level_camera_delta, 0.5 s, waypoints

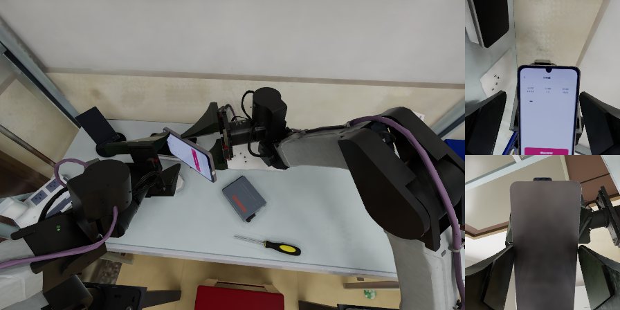R -100 394 259, -99 2 -16, 7 94 -34, 75. L -153 405 257, 9 35 93, -7 -93 36, 86. Camera 560, -2 85 52, 100 3 0

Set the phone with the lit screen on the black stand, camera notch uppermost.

R498500497500497500458 L505496504502502498501
